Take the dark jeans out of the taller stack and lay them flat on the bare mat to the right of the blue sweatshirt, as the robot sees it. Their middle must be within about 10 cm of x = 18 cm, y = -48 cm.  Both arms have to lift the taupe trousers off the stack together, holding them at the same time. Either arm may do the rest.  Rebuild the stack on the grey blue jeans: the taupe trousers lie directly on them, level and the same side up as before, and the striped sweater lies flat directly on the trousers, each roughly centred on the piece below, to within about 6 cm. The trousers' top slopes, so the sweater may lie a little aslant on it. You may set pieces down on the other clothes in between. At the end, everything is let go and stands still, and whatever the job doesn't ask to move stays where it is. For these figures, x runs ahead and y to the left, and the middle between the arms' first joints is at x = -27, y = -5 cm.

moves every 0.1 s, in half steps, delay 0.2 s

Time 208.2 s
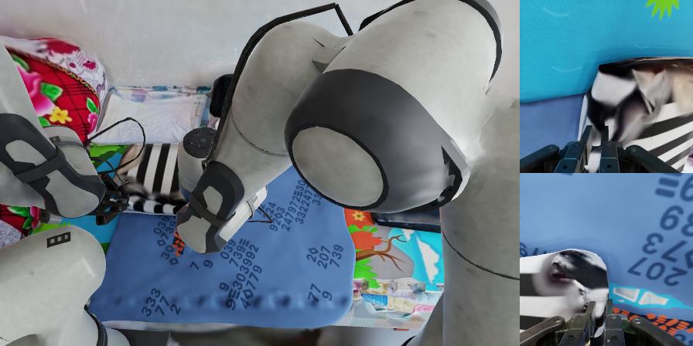C548 R463680378483595526491525404013e530537305 L411680386530582549487452587014e414524312

R503524492498496496490 L498526478490500499490
R503524492498496496490 L498526478490500499490
R503524492498496496490 L498526478490500499490
R503524492498496496490 L498526478490500499490
R503524492498496496490 L498526478490500499490
R503524492498496496490 L498526478490500499490
R503524492498496496490 L498526478490500499490
R503522492498496496490 L498526478490500499490
R503524492498496496490 L498526478490500499490
R503524492498496496490 L498524478490500499490
R503524492498496496490 L498524478490500499490
R503524492498496496490 L498524478490500499490
R503524492498496496490 L498524478490500499490
R503522492498496496490 L498524478490500499490
R503522492498496496490 L498524478490500499490
R505524492498496496490 L498524478490500499490
R503524492498496496490 L498524478490500499490
R503520492498496496490 L498522480490500499490
R503518492498496496490 L498520480490500499490
R505512494498496496490 L500512482490500499490
R502504496498496496490 L500504484490500499490
R502494498 L499492488490500499490
R502484500 L499482492492498499490
R502470504 L500466498494498501490
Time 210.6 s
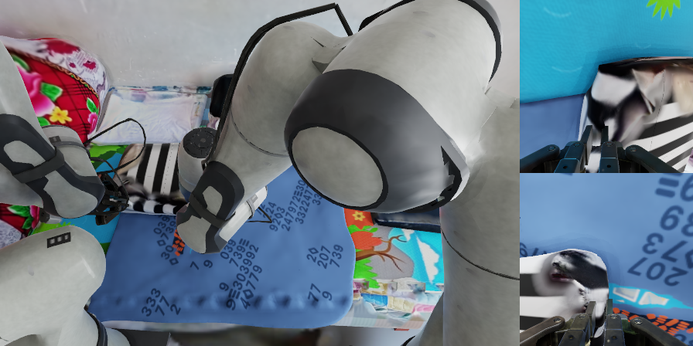C548 R463680378483595526491525404013e530537305 L411680386530582548488453588014e414524312

R501456508 L500450502
R502440514 L501432512
R502424518e537468474 L502416518
R504410523e543464471 L503406525
R504402521502498500490 L505402525
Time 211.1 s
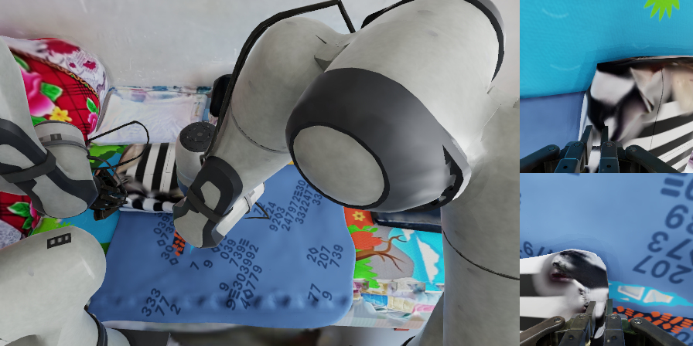C548 R462678380484595525491524403013e531537305 L410677387531584544487458590013e416523309

R504400521 L505400527
R504400523 L505402529
R505400527 L506404533
R505400531500496500490 L506404537504500498490
R506398537 L507402543
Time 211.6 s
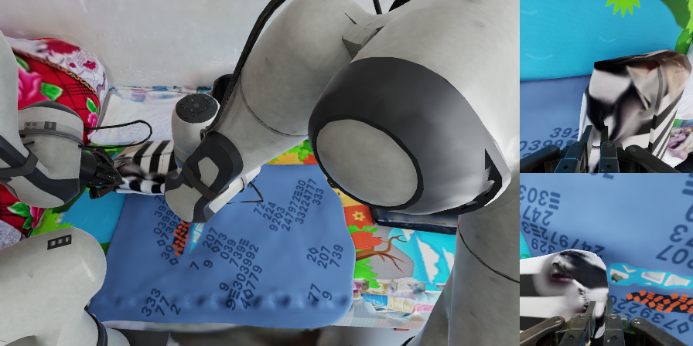C548 R462666386485595527491526404013e535533302 L410664394530584544488458590013e423521299

R505398543504496500490 L507402547
R505396547 L507402551
R507396549504496500490 L506400553
R506396553504496498490 L506400557
R508394555506496499490 L508398559
